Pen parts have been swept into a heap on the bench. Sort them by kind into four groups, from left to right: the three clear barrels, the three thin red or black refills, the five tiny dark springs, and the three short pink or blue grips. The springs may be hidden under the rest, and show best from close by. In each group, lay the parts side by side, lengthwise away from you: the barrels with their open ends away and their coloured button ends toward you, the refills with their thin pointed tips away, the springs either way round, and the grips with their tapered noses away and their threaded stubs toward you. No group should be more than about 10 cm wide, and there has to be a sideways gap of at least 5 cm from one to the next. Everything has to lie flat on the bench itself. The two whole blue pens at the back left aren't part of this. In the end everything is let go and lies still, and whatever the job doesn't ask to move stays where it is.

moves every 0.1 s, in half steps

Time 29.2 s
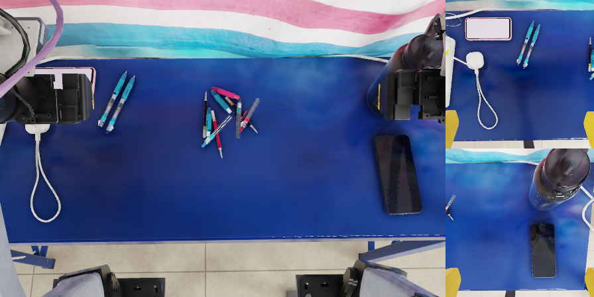C571 R575639319499589546600499503093 L439640319502589546600498500093

L512510505496508504460
L524520507490514507460
L545540514487518509460
L557556519485520509463
L561564521485518509473
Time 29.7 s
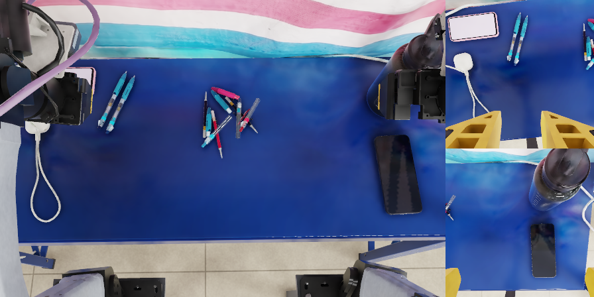C571 R575639319499589546600499503093 L448646320504592539599501488022

L543546522492510508491
L543544528494506508500
L547546529496506508500
L559556529494510508500
L545548524494506506500
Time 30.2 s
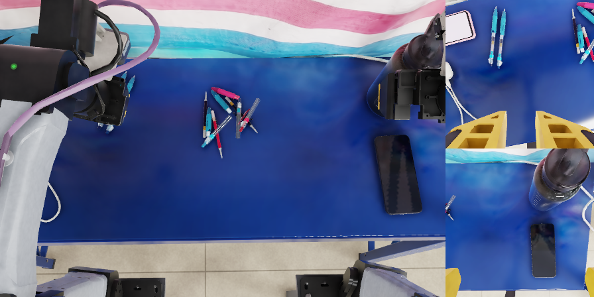C571 R575639319499589546600499503093 L459656324504594533597504477018

L545546526494506506500
L549548529494508506500
L561558529492512506500
L549552523492508506500
L547550523494508506500
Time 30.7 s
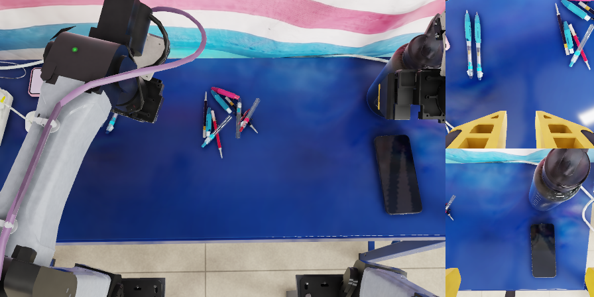C571 R575639319499589546600499503093 L469665328504596527595505468018

L551550523494508506500
L561558525492512506500
L551552521492508506500
L549550521492508506500
L553548523494510506500
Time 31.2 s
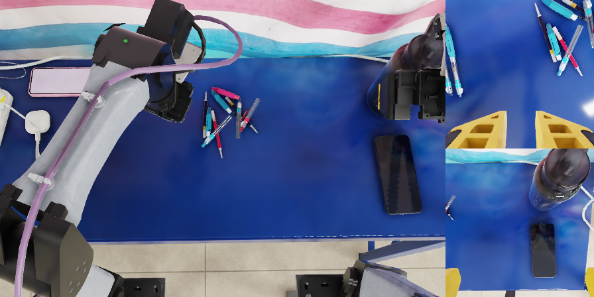C571 R575639319499589546600499503093 L480675332503598520591505459018

L563552527494514506500
L555540527496510504500
L556534531498510502500
L558532531498512500500
L568542534496516502500
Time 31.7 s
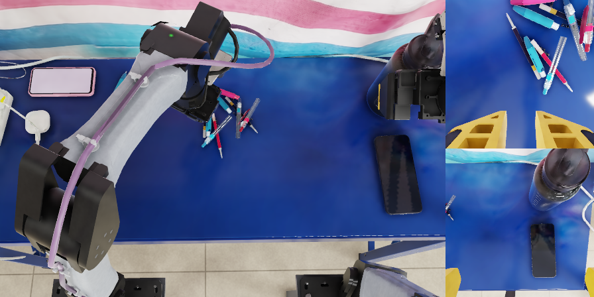C571 R575639319499589546600499503093 L491686336502599514587505451018

L559538525494514502500
L559540521492516502500
L557536519492516500500
L557536519492518500500
L549536513492518500500
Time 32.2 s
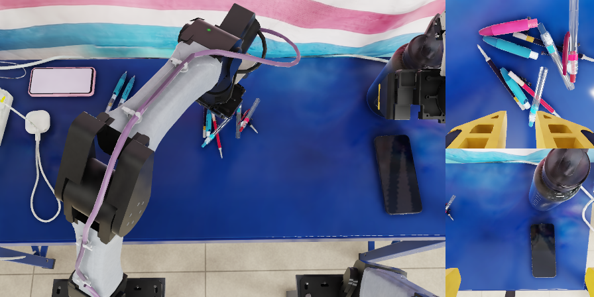C571 R575639319499589546600499503093 L501694341501599510583505444018

L538534504490518499500
L530530500490518497500
L526526497490518497500
L524524495490518495500
L526520495490516495500
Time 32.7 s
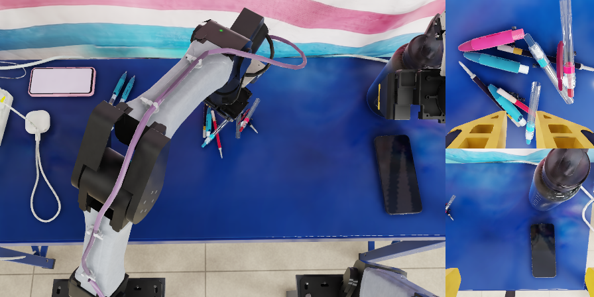C571 R575639319499589546600499503093 L503700341501600506579503438018

L522514495492512496500
L520514493494510496500
L517516491494508496500
L513522489494508498500
L511522487494506498500
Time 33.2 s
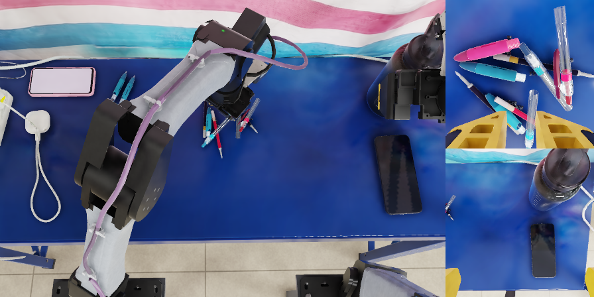C571 R575639319499589546600499503093 L505701343502600507577503436017

L509522482492506500500
L507520480490506499500
L509518482490506499500
L507518482490506499500
L507518482490506499500
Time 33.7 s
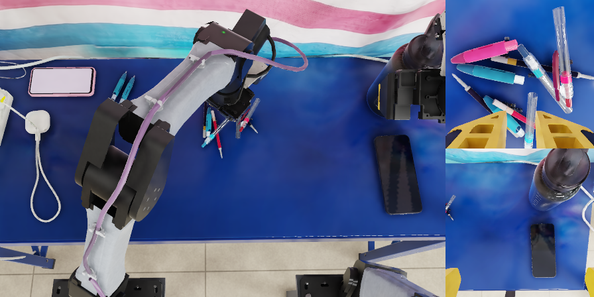C571 R575639319499589546600499503093 L505702342503600507577502436017

L507516482492506500500
L505512486494504500500
L500506492
L500504498
L498502500
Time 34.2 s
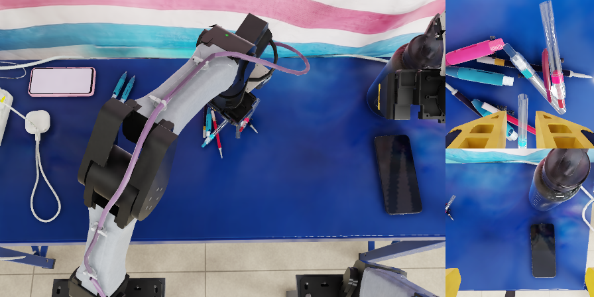C571 R575639319499589546600499503093 L506703341504600504575500434017

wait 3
L496504498
L496508496
L496520494
L496526496
L498524498
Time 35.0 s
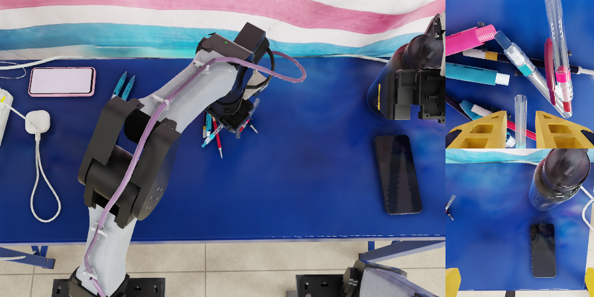C571 R575639319499589546600499503093 L505708338502600501575499434017

L502518502
L506508508
L506504508
L504500508
L504500506
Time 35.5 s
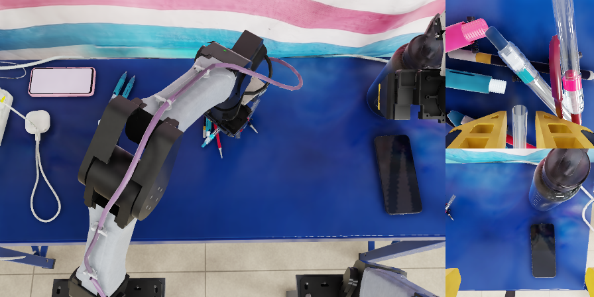C571 R575639319499589546600499503093 L505712338503600502575499434017

L504496506502500498483
L504494504502500500483
L502494504502500500493
L502494504502500500493
L504488506502500500493
L504480506
L507454512
L511430517
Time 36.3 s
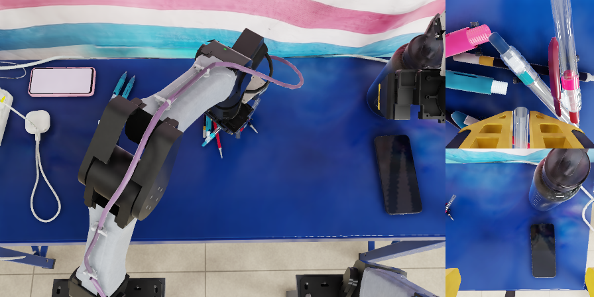C571 R575639319499589546600499503093 L505709339503600503575500434008

L509436515
L502460502
L493486488494500504493
L491490485494500504493
L494490492
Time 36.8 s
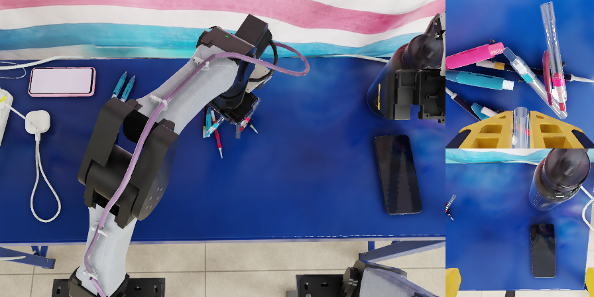C571 R575639319499589546600499503093 L507704341504600505575500434008

L496490494
L498490496
L500490500
L502492502
L502494502
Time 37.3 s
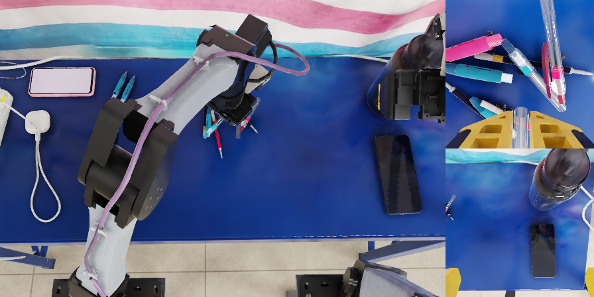C571 R575639319499589546600499503093 L506703340503600503575500434008

L502496502
L502496502
L502496502
L502496502
L502496502
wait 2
R488510501496498500460 L486492495500490500493
R476520505490496499460 L475484489500482500493
R456538508486496497460 L449484475498474500493
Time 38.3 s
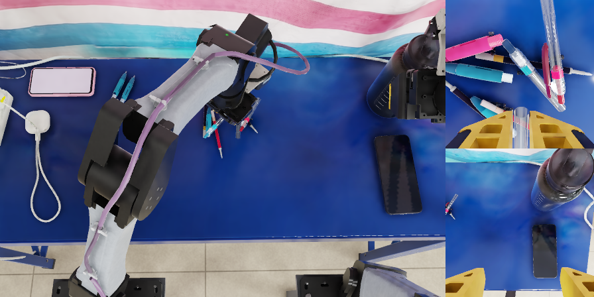C571 R573640320498589545600499505050 L505703339503600503576499435008

R439554509484498499466 L426486462498470500493
R435564509484502497475 L410486459500468500493
R459544510490506497491 L435490476502474498493
R461542516492508498500 L443492483506474498493
R455546518494508496500 L441498481506474498493
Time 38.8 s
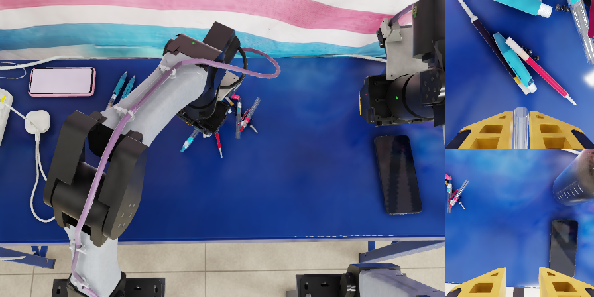C571 R561649321497593537600500509021 L492701332501600500584499446008

R439558517490504495500 L424500468504472498493
R455546514492506498500 L437496481506476498493
R459542518492508498500 L439494483508474496493
R453546518494508498500 L439498479508474498493
R437556515490504495500 L426500466504472498493
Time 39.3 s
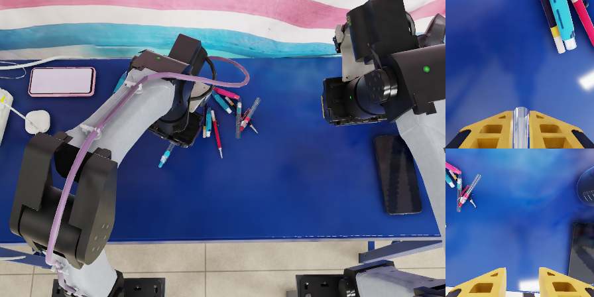C571 R549658323497595531599500512021 L479701325501600499590499457008

R455548510490504495500 L439498479504476498493
R457546512492506496500 L439500481506476498493
R453548514492506496500 L437502475504476498493
R437558513490502495500 L426504462502474500493
R453550510490502495500 L441502475504478500493
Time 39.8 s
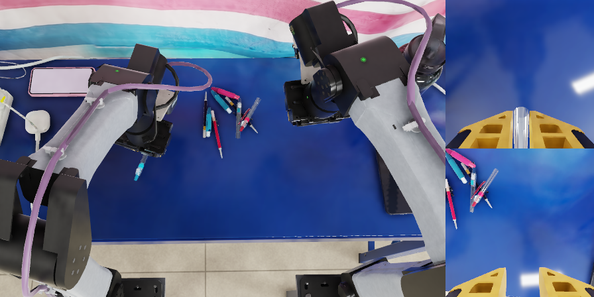C571 R537667325497597525599499514021 L466700320501600499596499471008

R456550508490504495500 L443502473504480500493
R452550507492504496500 L437504471504480500493
R437560509490502495500 L426506462502476500493
R452548507490502495500 L441504473504482500493
R453546510492504498500 L455514478504484502493
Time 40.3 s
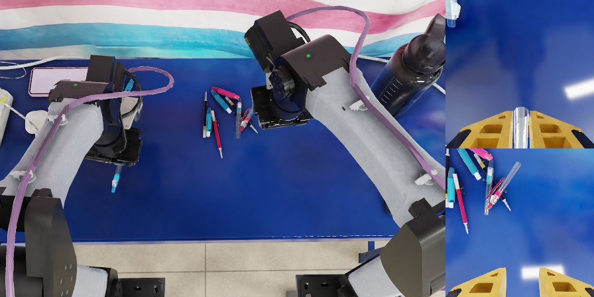C571 R527677327498598518599499515021 L454700314501600499599499485008

R447544511492502498500 L459526476502484502493
R433548512492500498500 L453534473502480502493
R443536513494500500500 L459526482504484502493
R443534513494502502500 L472520491506484502493
R439532513492502502500 L480518497506484502493
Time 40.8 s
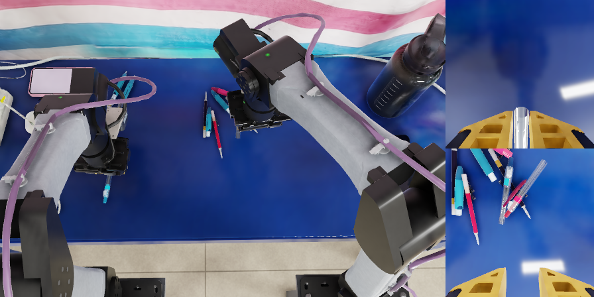C571 R518686329500599513599498517021 L449704311501600498600498493008

R423542514490500501500 L478522493506480502493
R440538507490500501500 L480520493504482502493
R444540501488500501500 L486514493504486504493
R448534503490500501500 L490508497504490504493
R444534505488500501500 L492508498504490504493
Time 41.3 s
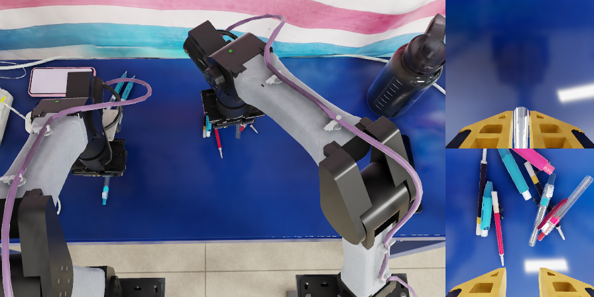C571 R506694332500600509598499519021 L447706310501600498600499498008

R452534497488498499500 L490508495504492502493
R464532492488498499500 L490508495504492502493
R477530487488500499500 L492506496502494502493
R483528487488500499500 L494502500504494502493
R485526489488500499500 L496500502
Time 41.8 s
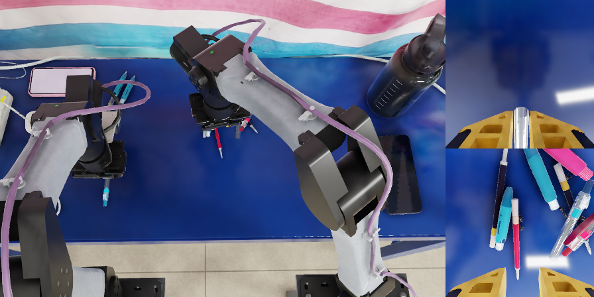C571 R502700333500600504598500520021 L447707310501600500600499501008

R482524491490500499500
R484516491492500500500
R489516489494500500500
R491516487
R495522486
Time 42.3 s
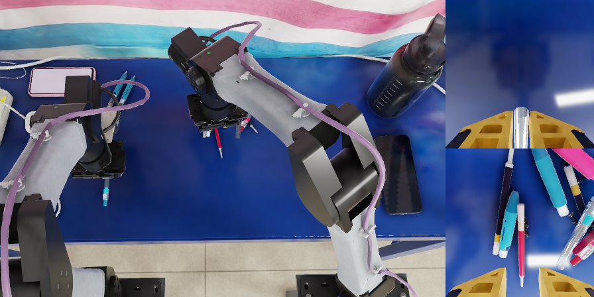C571 R500702333499600504598501520021 L447707310501600501600499502008

R497522484494500500500
R499522480492500498500
R501518480490500497500
R501514480490500495500
R501514480490500495500
R503514480490500495500
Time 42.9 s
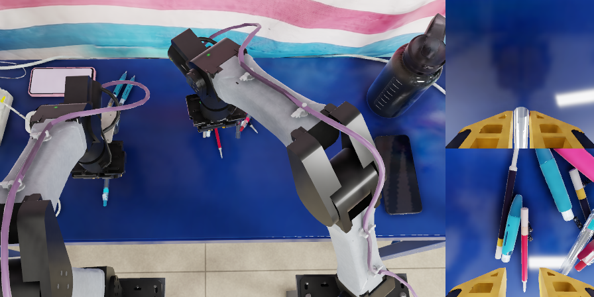C571 R499704333498600504598502520021 L447707310501600501600499502008

R503514480492500496500
R505512482492500496500
R507508486494500496500
R509506488494500496500
R509504490496500496500
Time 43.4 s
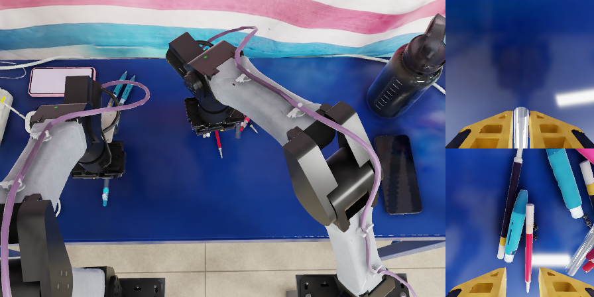C571 R499705332498600502598501521021 L447707310501600501600499502008

R508502492
R506500494
R504500496
hold
hold
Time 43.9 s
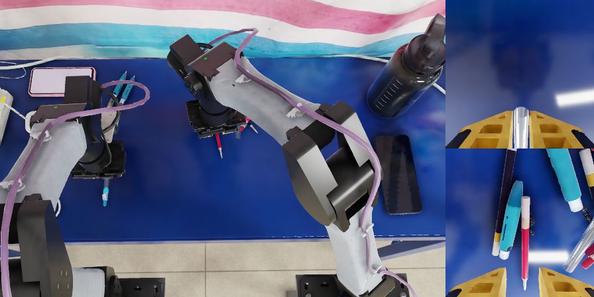C571 R500706331500600500598500521021 L447707310501600501600499502008

R498496502
R498496502
R498496502
R498496502
R498496502
R498496502
R498496502
R500498498 L498510496
R500502496 L498522494
R502510494 L498528494
R502516494 L500530500
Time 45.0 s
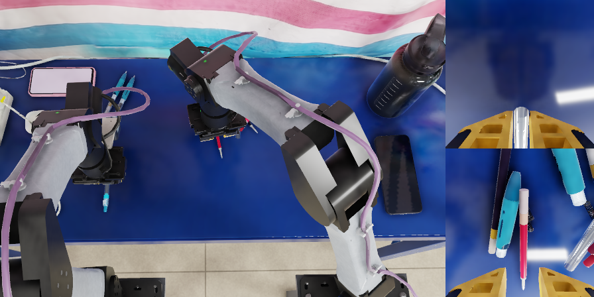C571 R501707329501600498598499521021 L446709307501600499600499502008

R500514500 L500524508
R494510508506500506500 L499522510
R487506513510500509500 L499516510502502502514
R487504515510500509500 L500514508500502502507
R487506513510500509500 L500510508500502500505
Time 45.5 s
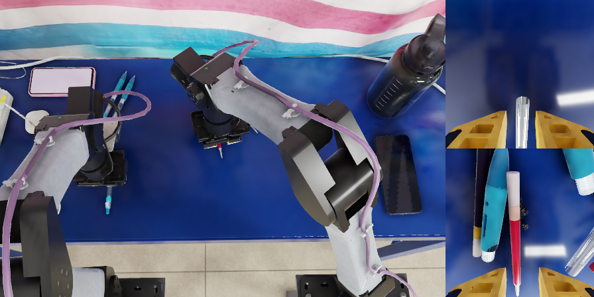C571 R503711327503600496598498521021 L446711307501600500600499502016

R487502515510500509500 L500508506
R487504515510500509500 L502498506
R487506515510500509500 L502488506
R487510515510500509500 L502466506
R489516515510500507500 L502444506
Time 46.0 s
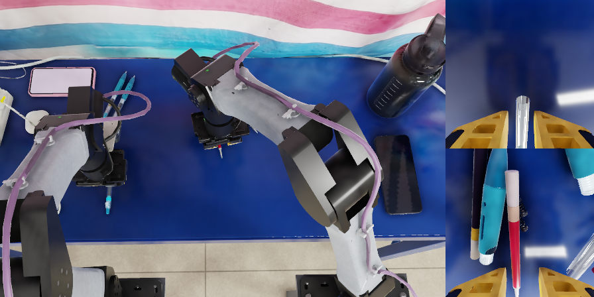C571 R503711327502600497598498521021 L446711307501600499600499502015

R489516515508500506480 L492418504
R489514513508500506480 L482400501
R495514514508502504493 L482416493
R497514512506502502500 L473424483496504500500
R497514512506502502500 L463428472492506500500
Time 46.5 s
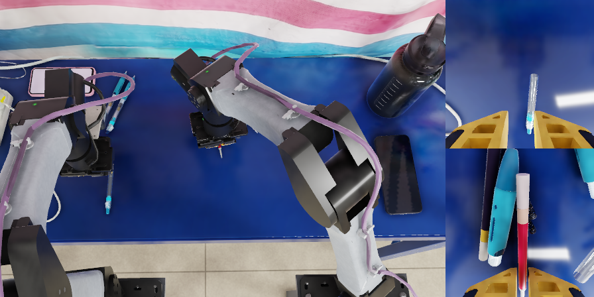C571 R501712327500600497598501521004 L442697308500600501600500504015

R497514512506502502500 L449420471494506500500
R497514512506502502497 L461430480498508500500
R497502512 L453452475498510500500
R497492512 L444472469496510500500
R495490512 L449480475496508498500
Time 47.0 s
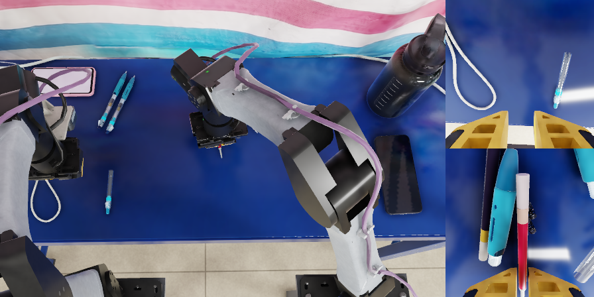C571 R501712327500600497598501521004 L431690304500600500600500507015

R491468520506500502497 L451480481498510500500
R489452521506500502497 L456480490500512500500
R487440525506500502497 L456482490500512500500
R489444521 L462486492500510500500
R497460512 L470488494498510498500
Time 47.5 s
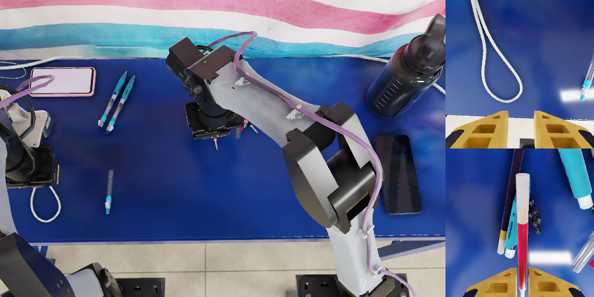C571 R499706330498600500598502521004 L422689300500600500600500506015

R504476504 L476490497498510498500
R506484502 L478490499498508498500
R502484506 L482488499498508498500
R502484508 L482488499498508498500
R500484508 L486488501498506498500
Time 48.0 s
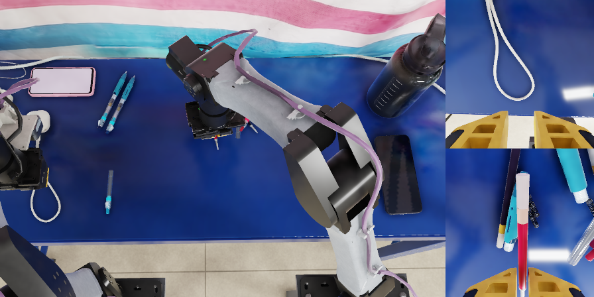C571 R499704329499600499598502521004 L417689299500600500600500504015

R500486508 L488490499
R502492506 L486490499
R504496504 L490490499
R504498504 L494490502
R502498504 L498490502
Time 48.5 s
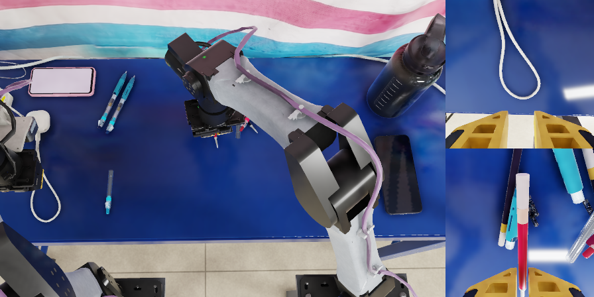C571 R499703330499600499598501521004 L416689299500600499600500503015

R502498504 L498490504
L498490504
L500492502
L502496498
L502498498
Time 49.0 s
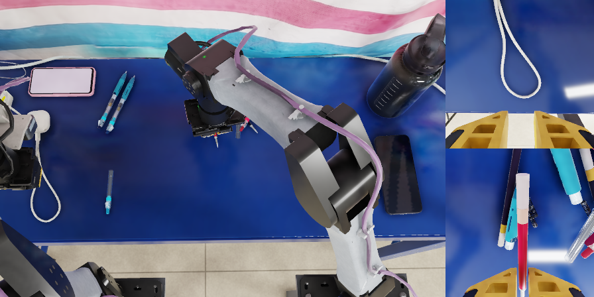C571 R499703330499600500598501521004 L415688299501600499600499502015

hold
hold
hold
hold
R498500500500454500497
R498500500502406500497
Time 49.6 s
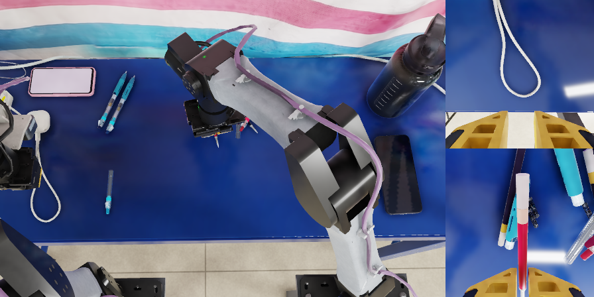C571 R499703330499600500596501530004 L415687299501600498600499501015

R498500500502368500497
R500500500502346500497
R500500502502336500497
R500500500502332500497
R498500500502330500497
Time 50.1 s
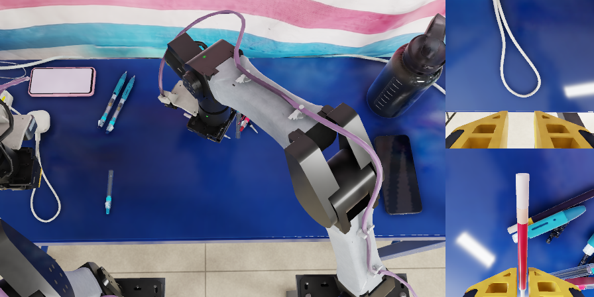C571 R500703330499600500537501593004 L415687299501600498600499501015

R498500500502328500497
R498500500502326500497
R498500500502326500497
R498500498500326500497
R496500498500326500497
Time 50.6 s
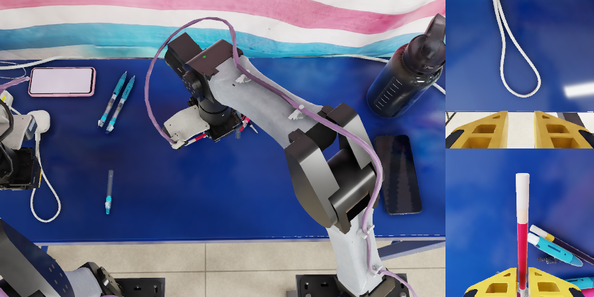C571 R500703331500600500440500580004 L415688299501600498600499501015

R491490487498364494497
R483480477499400486497
R467478452499430482497
R454486427497444476497
R464502422493460476497
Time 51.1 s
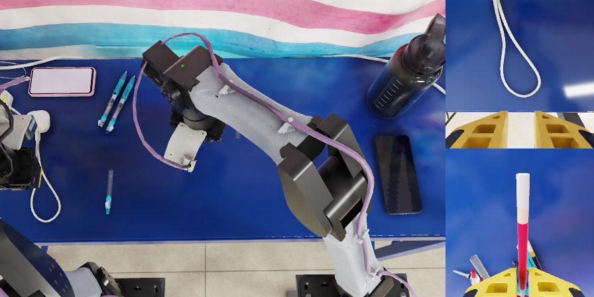C571 R493698326505600505406503535004 L415688299501600498600499501015

R468510422494466472497
R472514424492470470497
R478516433494474472497
R474514425492472470497
R474512421490470465497
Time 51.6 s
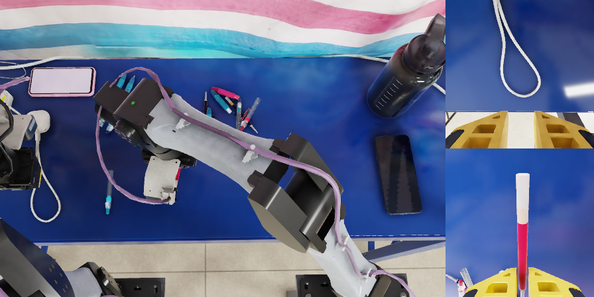C571 R483698313516598508402515516004 L415688299501600498600499501015

R485512441492476470497
R499526450490476467497
R514538461490474463497
R517548473490480469497
R521554479491486477497
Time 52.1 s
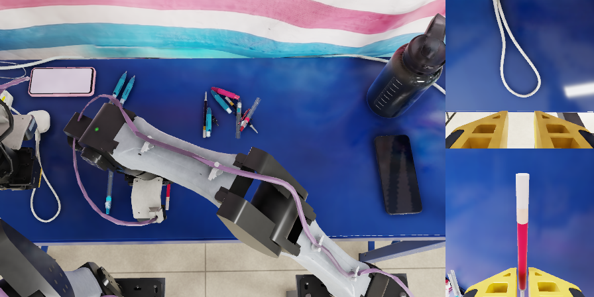C571 R478702307527596509404527502004 L415688299501600498600499501015

R521548479493492484497
R521546483493494488497
R515544485494496492497
R509544486496496494497
R507542488496496494497
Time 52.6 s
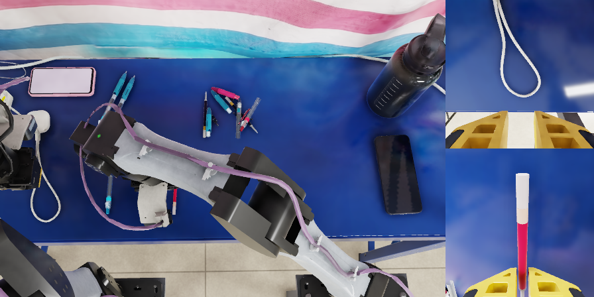C571 R481707306531595508405531500004 L415688299501600498600499501015

R505538488496496496497
R505536488496496496497
R509534486494496494497
R507530488494496494514
R507528488494496494507
